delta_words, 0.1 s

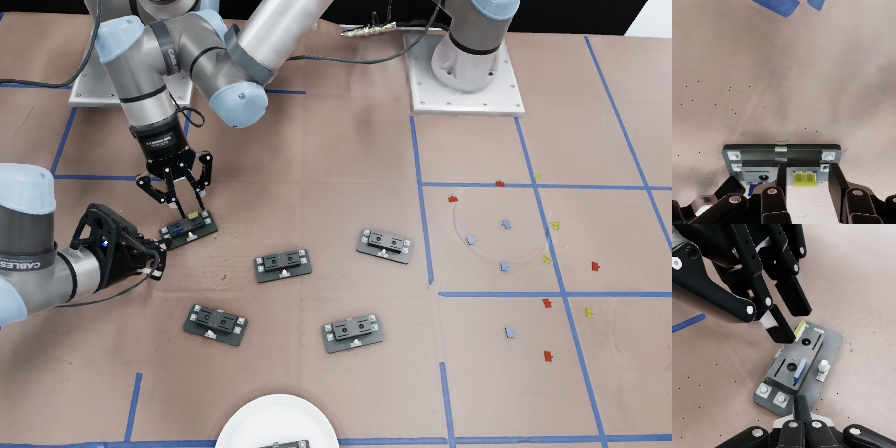R -260 778 398, 41 68 61, 83 0 -56, 0. L -221 763 468, 24 87 -43, 88 -1 47, 32. Camera 798, 5 86 50, 100 -6 0

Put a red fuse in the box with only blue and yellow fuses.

R right 0 open 1 L up 21 tipaway 0 close 1
